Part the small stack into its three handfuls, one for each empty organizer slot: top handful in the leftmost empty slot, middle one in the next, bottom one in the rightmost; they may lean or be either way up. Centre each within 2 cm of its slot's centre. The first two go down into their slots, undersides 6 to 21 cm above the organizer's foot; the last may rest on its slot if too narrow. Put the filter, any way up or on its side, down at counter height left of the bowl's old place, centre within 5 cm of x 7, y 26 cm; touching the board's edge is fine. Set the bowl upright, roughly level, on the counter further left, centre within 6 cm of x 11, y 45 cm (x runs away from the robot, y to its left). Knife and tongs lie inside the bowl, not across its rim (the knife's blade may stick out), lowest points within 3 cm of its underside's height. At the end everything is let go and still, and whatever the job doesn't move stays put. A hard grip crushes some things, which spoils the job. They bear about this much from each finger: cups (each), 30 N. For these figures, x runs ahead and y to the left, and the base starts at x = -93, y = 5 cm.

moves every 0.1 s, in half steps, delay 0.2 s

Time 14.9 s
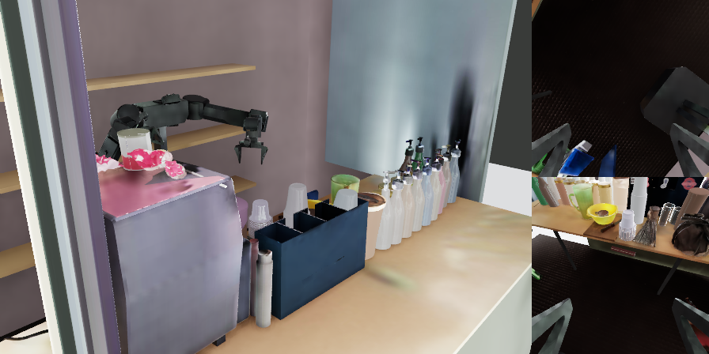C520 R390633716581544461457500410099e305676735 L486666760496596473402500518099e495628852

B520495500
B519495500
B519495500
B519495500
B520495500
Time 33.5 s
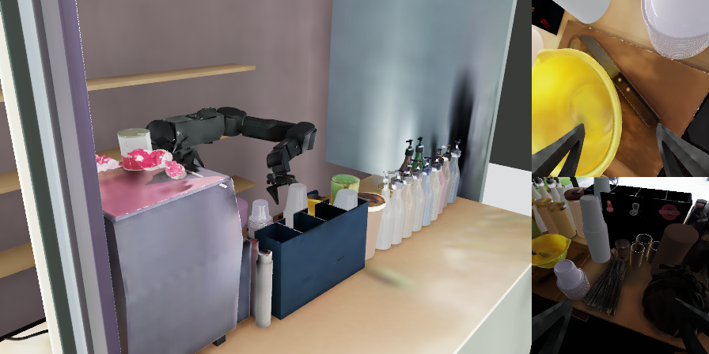C520 R443633635581544461457500410099e358676653 L524681681521585451412538529069e548628774

L516534496503496500490
L517524503504494499492
L516516504
L514516503
L514516503
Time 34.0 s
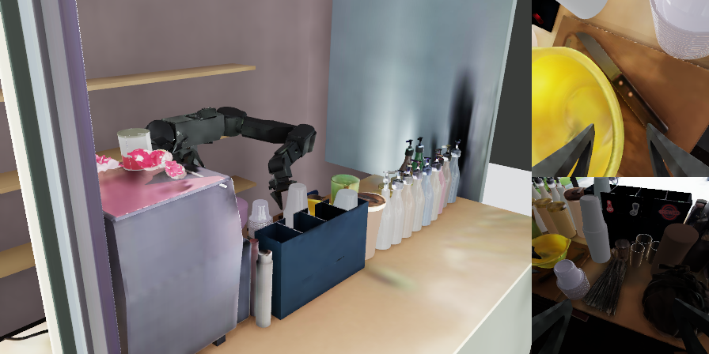C520 R443633635581544461457500410099e358676653 L525685679521585452412538529051e548630772

L514516503
L509514503
L504508501
hold
hold
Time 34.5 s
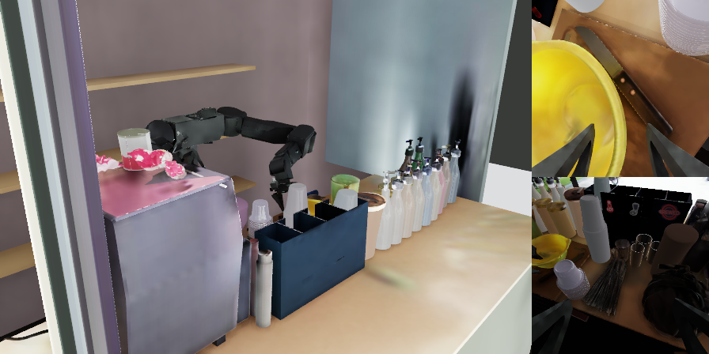C520 R443633635581544461457500410099e358676653 L527687679522586453412538528051e548631772

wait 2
L500500500500500500492
L500498500500500500492
L500498500500500500485
L500498500500500500485
L500498500500500500485
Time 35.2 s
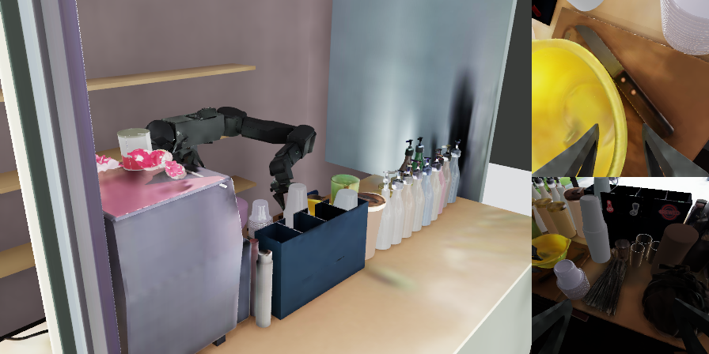C520 R443633635581544461457500410099e358676653 L527687679522586453412538528037e548631772

L500498500500500500485
L500498500500500500486
L500498500500500500489
L500498500500500500492
L500498500499500501492
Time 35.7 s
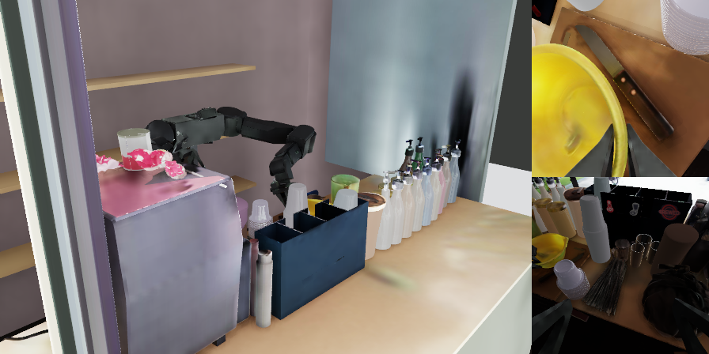C520 R443633635581544461457500410099e358676653 L527687679522586453412538528012e548631772

L500498500499500501495
L501500501500500500495
L496478504
L490458507
L480428514
L475398517494504500490
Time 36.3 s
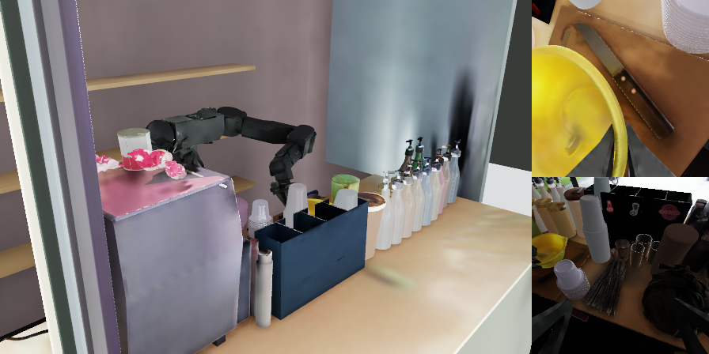C520 R443633635581544461457500410099e358676653 L527687680522586455412537528011e548630772

L465374536493508499490
L458370557493510499490
L477380587491512497490
L503394609491512497490
L537422625494508497490e498446660
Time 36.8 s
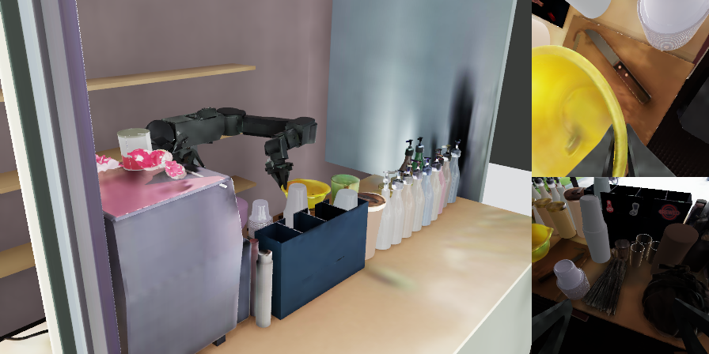C520 R443633635581544461457500410099e358676653 L520664691519587455412536532011e549620784

L556438626493506496490e483456670
L573456626497504494490
L577472622499504499490
L588480610496502499490
L609480603494498497490
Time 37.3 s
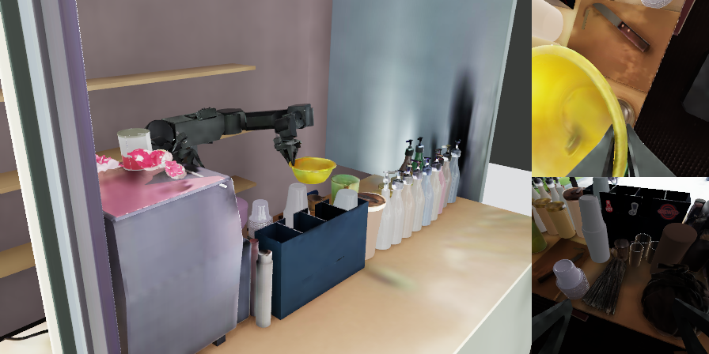C520 R443633635581544461457500410099e358676653 L532654722515587454416536540011e545613819

L623496597496494499490
L630506590496494499490
L624536576497496500490
L623564566499494501490
L601592548501496504490
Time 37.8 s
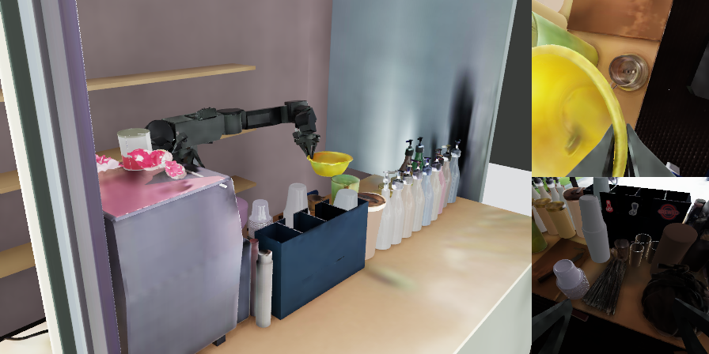C520 R443633635581544461457500410099e358676653 L558656744515585450419540544011e536615840

L587602534
L555594523501496504490e511526486
L533576509503500503490e514526483
L518546498
L515530496
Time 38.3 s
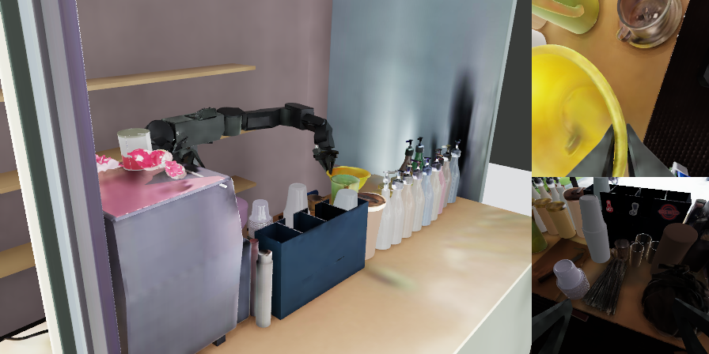C520 R443633635581544461457500410099e358676653 L575678752514586451418538544011e537618841

L513530498
L506536500
L501534499
L499534499
L500520500
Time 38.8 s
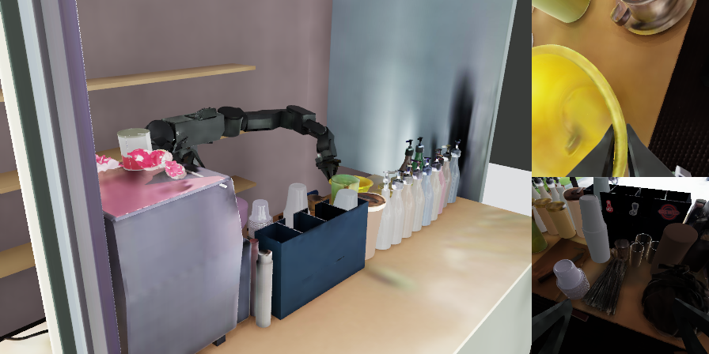C520 R443633635581544461457500410099e358676653 L578687752514586450419539543011e538621838

L500508500
hold
hold
L500500500500500500535
L500500500500500500535
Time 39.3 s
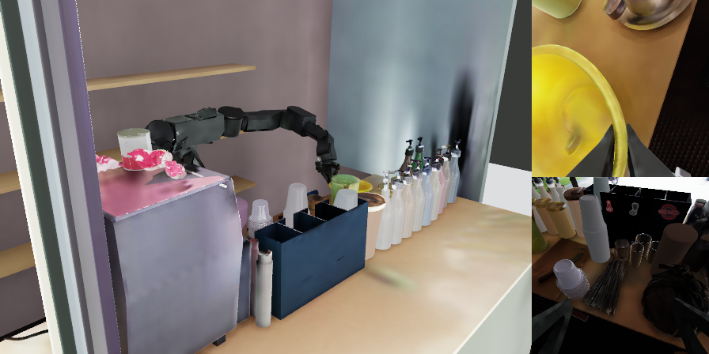C520 R443633635581544461457500410099e358676653 L578690752514586450418538543011e539622837

L500500500500500500528
L500500500500500500508
hold
hold
hold
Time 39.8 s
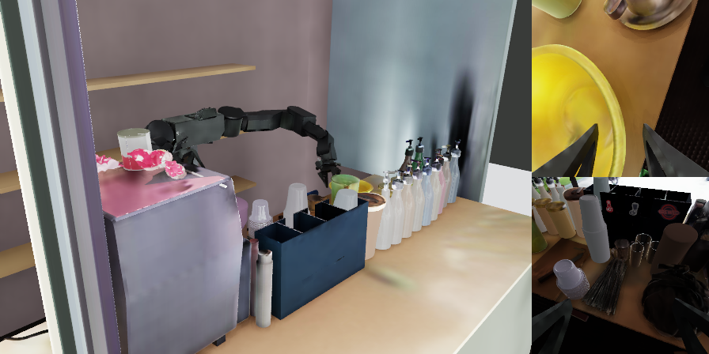C520 R443633635581544461457500410099e358676653 L578691752514586450418538543044e538622838

L497482511
L495464520
L480432514
L468404505494500497500
L436414443493506496500
L415440398493506496500
L392460367494512497500
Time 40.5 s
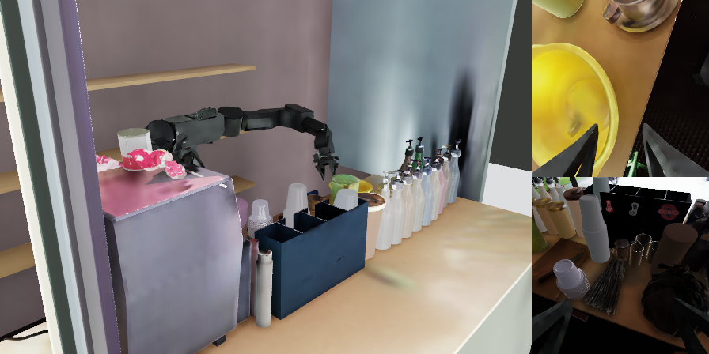C520 R443633635581544461457500410099e358676653 L574680754515587453416536540044e537620839

L387462364496514499500
L394466368496506501500
L401474369499498504500e542536398
L403490371506480514500e541546372
L406500365507460524500
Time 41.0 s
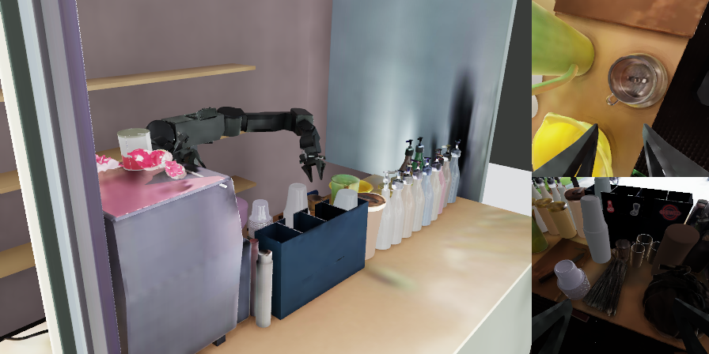C520 R444633635581544462457500410099e358676653 L556675728517587454414536537044e544623825

L408512368513456524500
L413518369514454525500
L424524372516452527500
L437526373516446527500e473498322
L450522389514452523500e463482346
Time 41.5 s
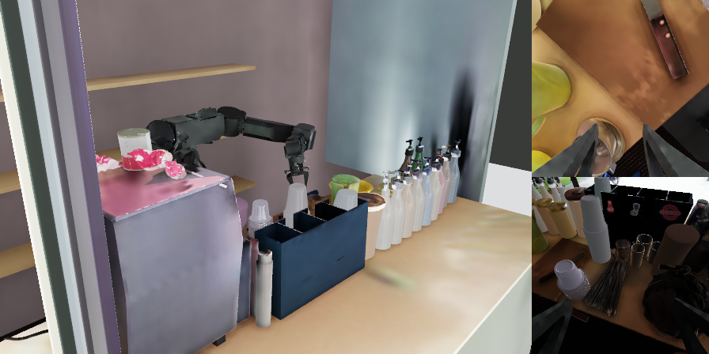C520 R444633635581544461457500410099e358676653 L535678692515595473401514495044e548633783

L467506400513458513500
L482494429507468513500
L492498453506478508500
L505492480501486504500e490468476
L508488491e498468493
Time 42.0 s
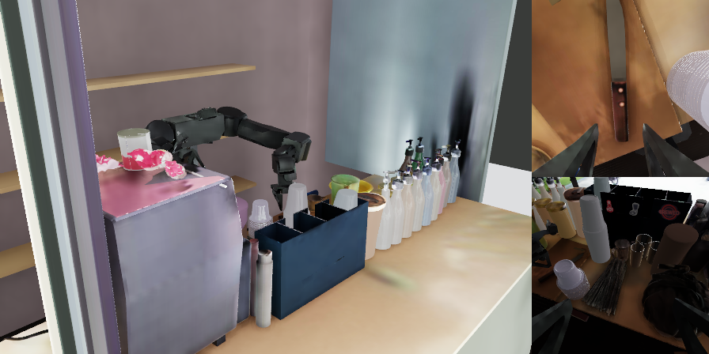C520 R443633635581544461457500410099e358676653 L523684672506599486406501466044e541634753

L516480498500500494500
L510484498
L510484498
L507484498
L504486499
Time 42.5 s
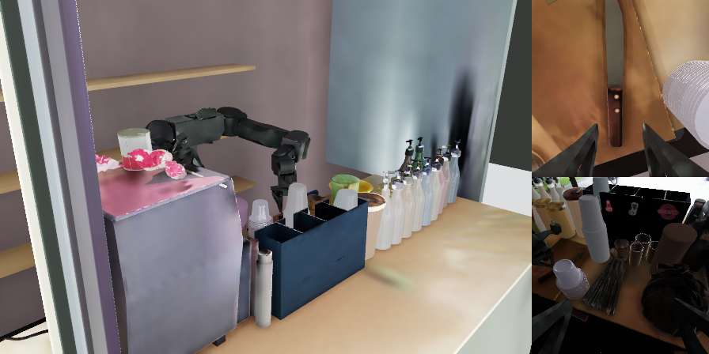C520 R443633635581544461456500410099e358676653 L523685670505599488407500463044e539631749

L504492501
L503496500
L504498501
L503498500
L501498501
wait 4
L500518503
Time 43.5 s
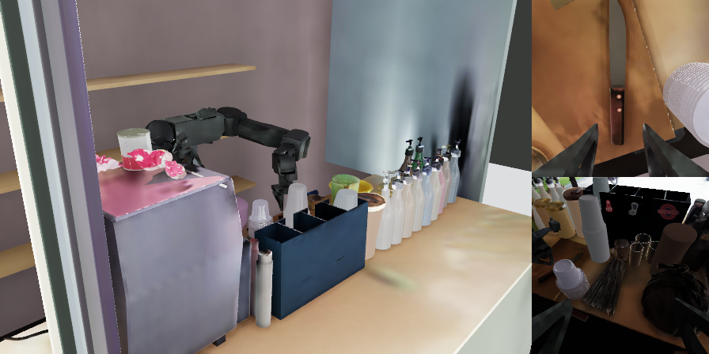C520 R443633635581544461456500410099e358676653 L524683669505599487407500462044e540630750

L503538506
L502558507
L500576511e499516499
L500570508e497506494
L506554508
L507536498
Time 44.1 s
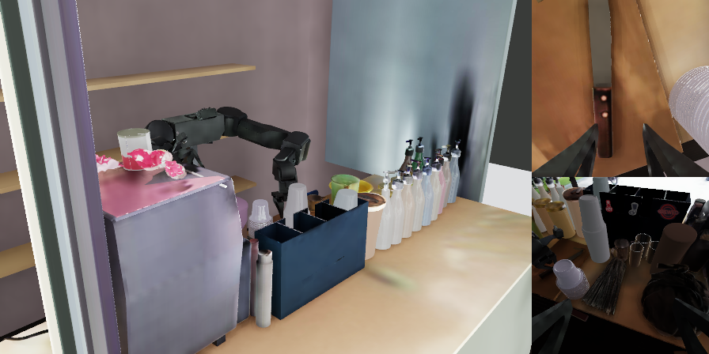C520 R443633635581544461456500410099e358676653 L524695670505599487407499463044e540633750

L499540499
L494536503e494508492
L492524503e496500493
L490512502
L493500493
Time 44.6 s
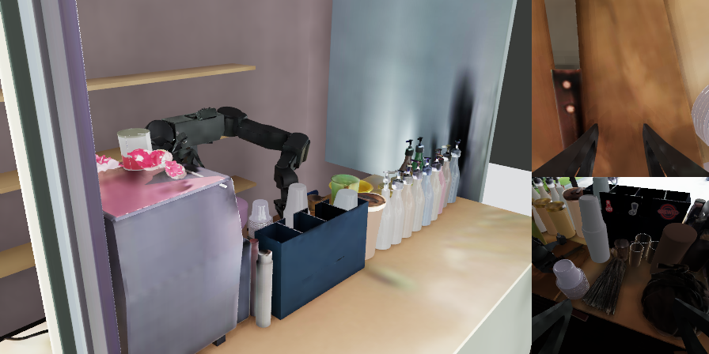C520 R443633635581544461456500410099e358676653 L526700671505599487408500462044e539635749

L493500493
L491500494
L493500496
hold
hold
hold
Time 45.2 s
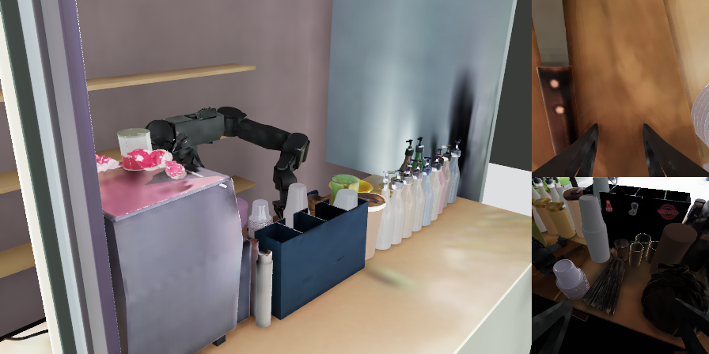C520 R443633635581544461456500410099e358676653 L525700670505599487407500462044e539634748

L500480500
L501462504
L527456495497504500500
L548462491497508500500
L575486492499504501500e506470508
L592498489499500501500e503476503
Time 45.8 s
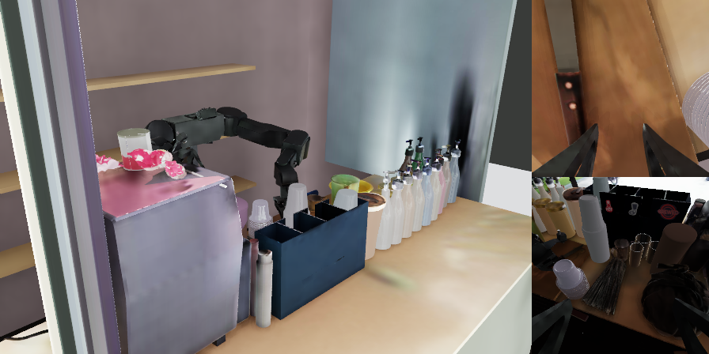C520 R443633635581544461457500410099e358676653 L526695668506599486406501467044e539631748

L578518495
L549534498503492500500
L516542501
L499548501
L493538504
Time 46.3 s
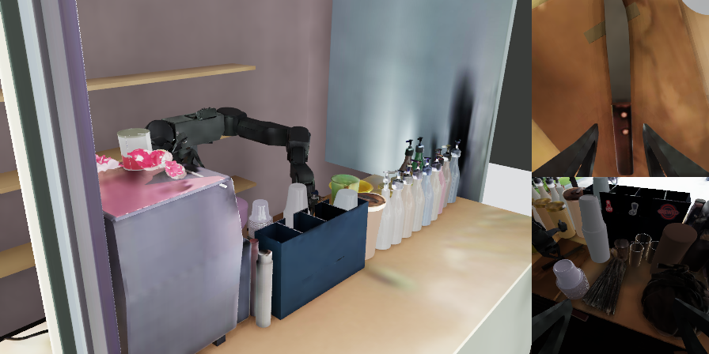C520 R443633635581544461457500410099e358676653 L542695665506599484405500468044e539628748

L497524506
L500512506
L499512504
L497512506
L497512506
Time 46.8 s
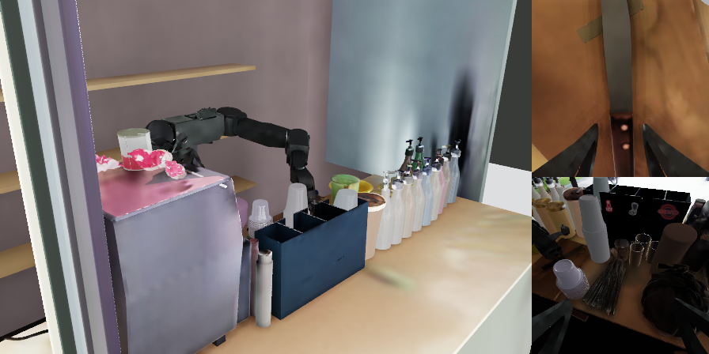C520 R443633635581544461457500410099e358676653 L541698665505599485405500468044e538630747

L497512506
L499508504
hold
hold
hold
R500500500500500500492 L501498501500500500492
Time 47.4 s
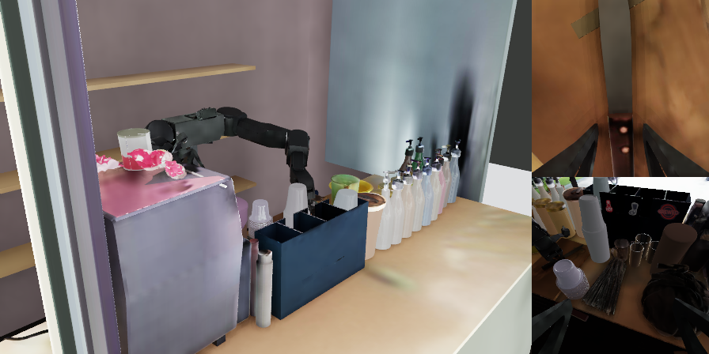C520 R443633635581544461457500410099e358676653 L541700665504599486405500468044e538631747

R500500500500500500492 L500498500500500500492
R500500500500500500485 L500498500500500500485
R500498500500500500488 L500498500500500500485
R500500500500500500493 L500498500500500500485
L500498500500500500487
L500498500500500500487
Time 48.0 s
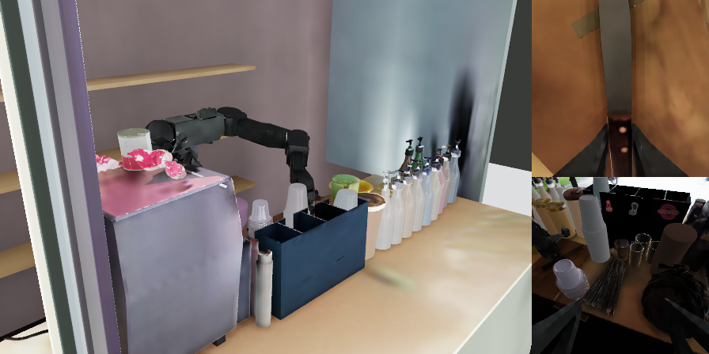C520 R443633635581544461457500410080e358676653 L541700665504599486405500468022e538631747

L500498500500500500488
L500500500500500500492
L500498500500500500492
L499480504500500500492
L497462509
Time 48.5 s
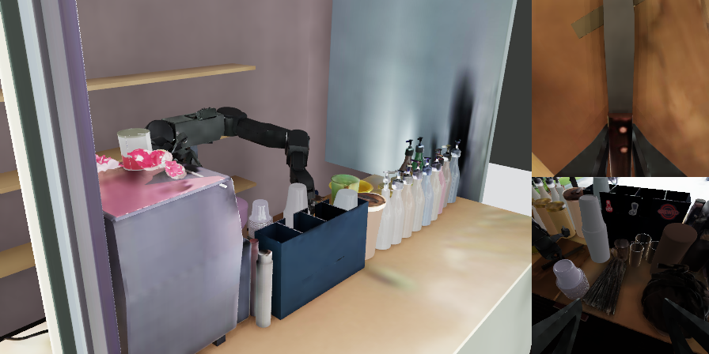C520 R443633635581544461457500410079e357675653 L541700665504599486405500468021e539630748

Re465466493 L495432523497502500490
Re452454492 L491404530494504497490
R493508502497500509500 L481398560484504496490
R503500506 L470408585477504495490
R523504511503492506500e480450481 L464422615477508495490
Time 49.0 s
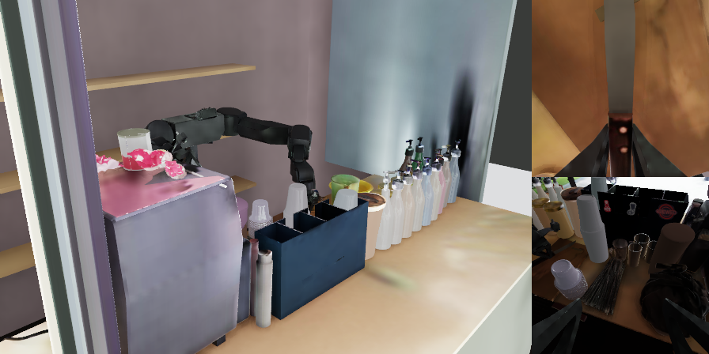C520 R442633634580544460455499410079e353670651 L542687673508598484406502465021e543624758

R540510516504486513500e485428466 L462422619476508493490e532462642
R561520517502478532500 L477420616473512491490e520466652
R587526520508472538500 L493424619473514491490
R615538525513464544500e608428435 L532442617473512491490
R628546532518460548500e611402437 L557452611474514489490
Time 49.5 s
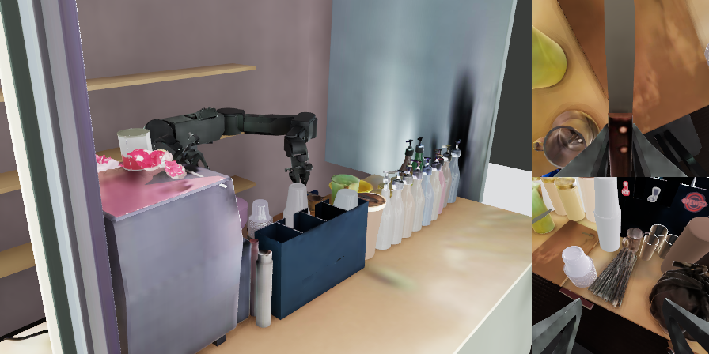C520 R454638640575560474472494404079e359658644 L540672701512593464406500467021e549618792

R619554523511464555500 L582464602476512491490
R616558521507464554500 L593472596476510490490
R601562520502468549500 L615494586482502493490e462516605
R582560507498478545500e605398493 L634508580487498496490e470516571
R552546498499488533500e569422500 L641526562492494500490
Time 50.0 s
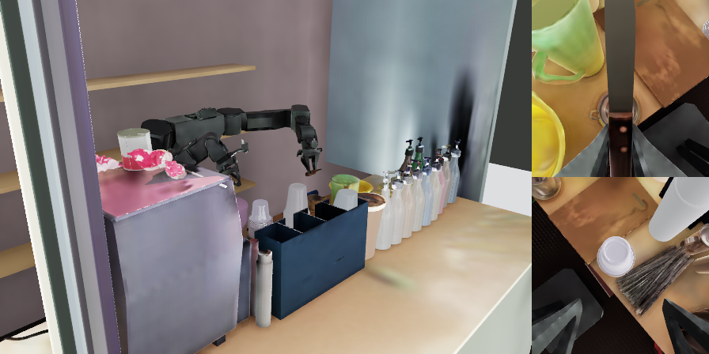C520 R484650654546589505516497401079e388639633 L558664726513581443402504483021e543618827

R537530488500496520500 L648534552497488500490
R515516484503504508500 L633538541501488501490
R506510480503508503500 L613540530501492501490
R497502483503508500500e484450499 L575532515
R497500483503508500500e483438497 L554526514501492501490
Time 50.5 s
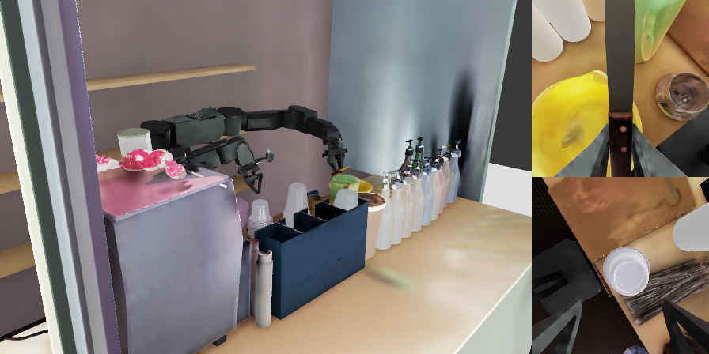C520 R494657657530595507528499404079e404627633 L585670737514579440402503481021e541620834

R490498470496510501500 L527512507
R488500469501510499500 L510506501
R493506482504506499500 L499504496
R498502490 L497504494
R500500494 L497504494
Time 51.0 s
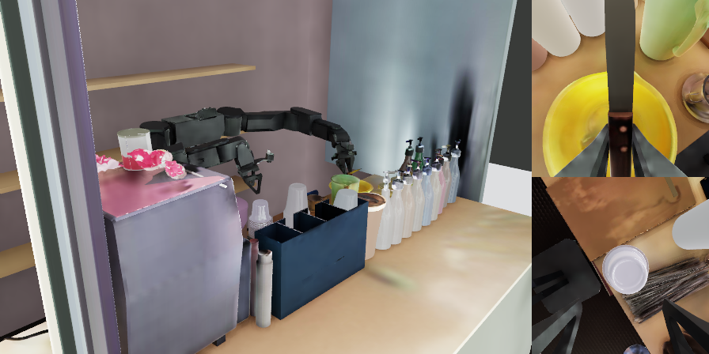C520 R493657656530595507526499404079e403621633 L594673740516579440402503478021e543621830

L497504494
R499496496 L497504497
R500494497
hold
hold
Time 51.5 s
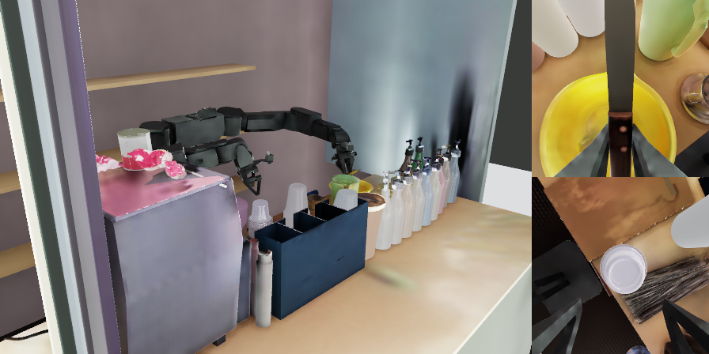C520 R493657655530595508525500403079e402620633 L594674739515579441402503479021e543622829

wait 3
R507514501 L503520494
R514530503 L507540487
R518548504e518492504 L508564483
R520562508e526490505 L510570482
R514556508499498507500 L507556490
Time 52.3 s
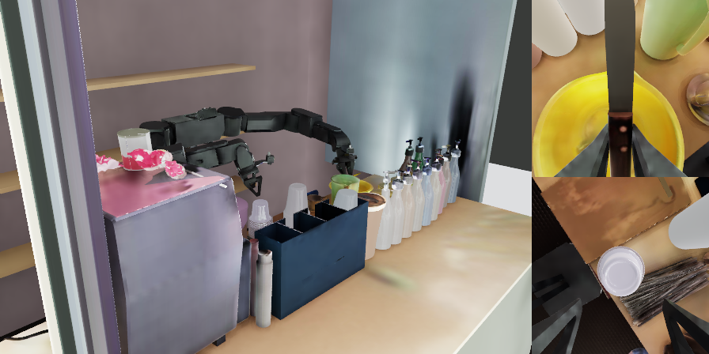C520 R495659654532594508524500403079e402620633 L595679737516578440402503479021e544623827

R518536510 L507542499
R517532511 L507530501
R514538511e521496504 L506530503
R507530513e516492504 L500518500
R502512510 L500506500
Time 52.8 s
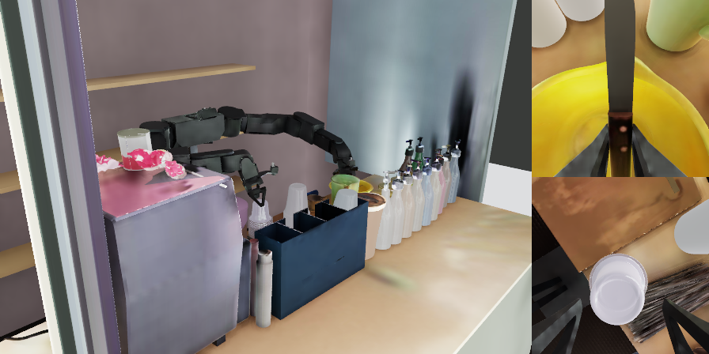C520 R498671654531595508523500403079e406620634 L596692735515579440402503479021e546627822

R509492508 L503496497
R509492508 L503496497
R507494510 L503496497
R506494508 L501496499
R504496504 L501496499
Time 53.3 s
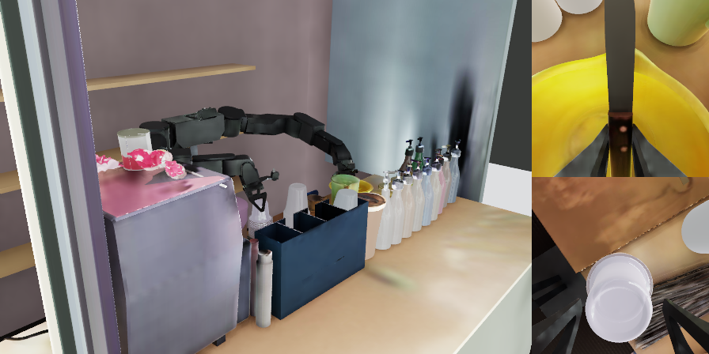C520 R498673655529595507524500403079e407619634 L596693735515579441402503479021e546628821

L501496499
L501496499
L501496499
L501496499
hold
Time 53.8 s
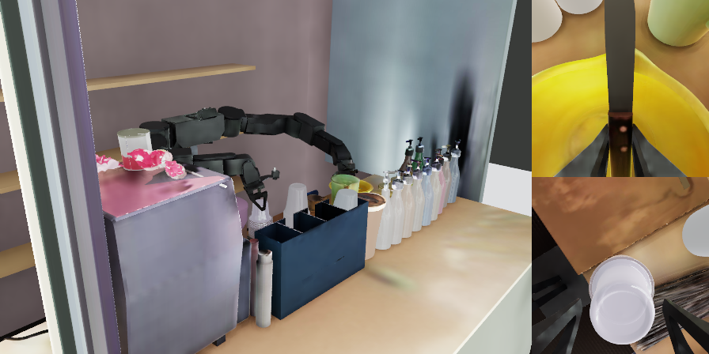C520 R498673656529595508525500403079e408619634 L596693735515579441402503479021e546628821

R500500500500500500495 L500498500501502499516
R499500501500500500495 L500498500503502500516
R499500501500500500491 L501498499500500500513
R499500501500500500491 L503494497
R499500501500500500491 L500496500
R499500501500500500491
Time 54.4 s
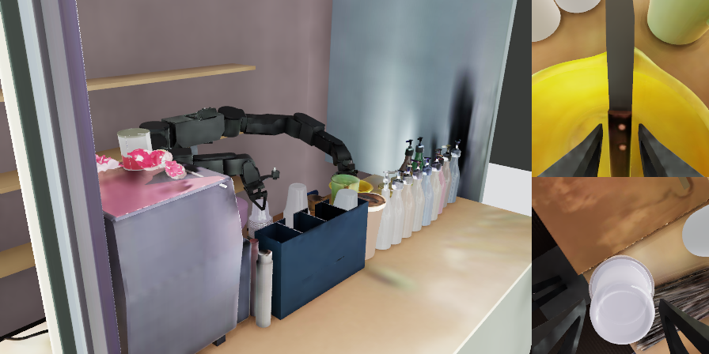C520 R498673656529595508525500403067e408619634 L596693735515579441402503480035e546628821

R499500501500500500491 L500496500
R500500500500500500491 L500496500
R500500500500500500495
R500500500500500500495
R500486500500500500495 L496480513
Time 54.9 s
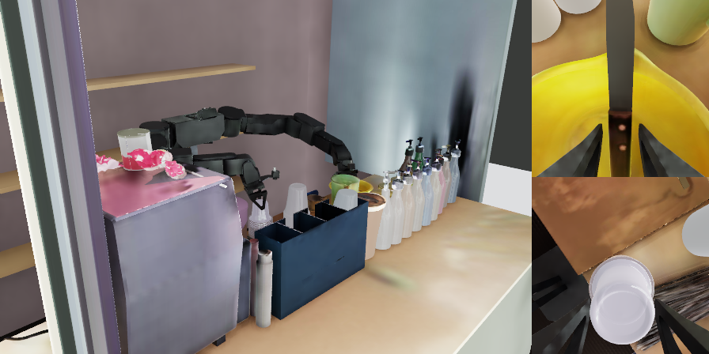C520 R498673656529595508524500403062e408619634 L596693735515579441402503480035e546628821

R499474501500500500506 L493464524
R501462499 L488436541
R503456500e499458504 L479420547
R503448500e497450506 L459402508
R497446494 L442398468
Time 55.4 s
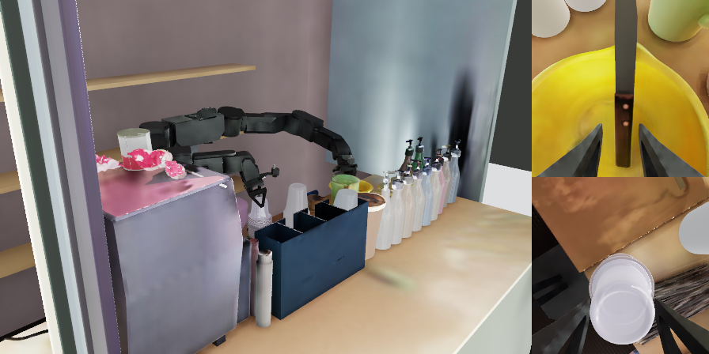C520 R498669656529595508524501403062e407617634 L595686741515581443402503478035e544625826

R499428493500502500500 L417394422496510499500
R501406487500504497500 L409392407496510499500
R511382449498528487500e479426513 L407396395496512499500
R515376419497550480500e472424514 L406404388496512499500e524502447
R509386400496558482500 L411420379499496501500e529506422
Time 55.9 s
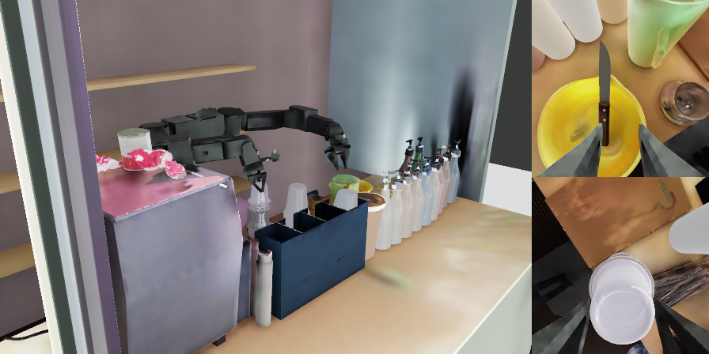C520 R499652655530595508521501402062e406606636 L584662734517581444403503474035e542619830

R506398397500560480500 L413434372499484501500
R515404399504566484500 L410462364506476503500
R522394406506568486500 L417462356506468503500
R543404428508566489500e557432542 L420478354507466504500
R553422443511564494500e581434554 L427488355507466504500
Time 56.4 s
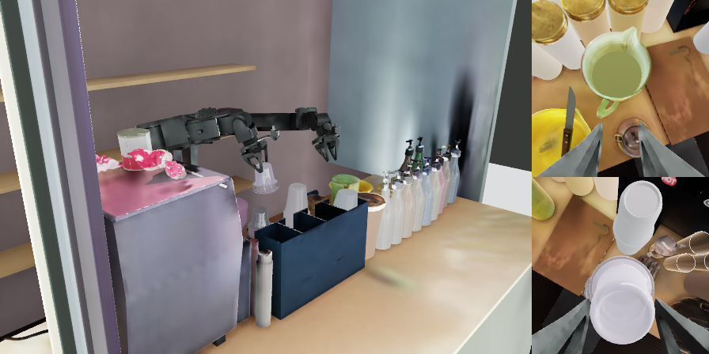C520 R502627633542590487468501405062e405593640 L569645706527582449412499453035e548617806

R545460437508550500500 L443488361507460504500
R536486432507538499500 L457486366509454506500
R516512438506524500500 L466484380507458504500
R507528448501512501500 L475486394506462503500e414442357
R501526470e510496507 L491492429506470503500e430450403
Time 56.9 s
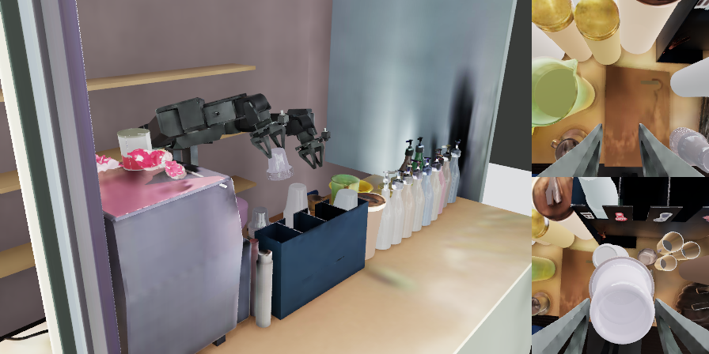C520 R513612621539589477433511426062e419583649 L551641671536587466434498425035e542607761

R498514484e506486511 L507486456504476496500
R496498490 L513494484501486499500
R498484493 L513504498501494501500
R500488494 L509504503
R500494494 L507504504
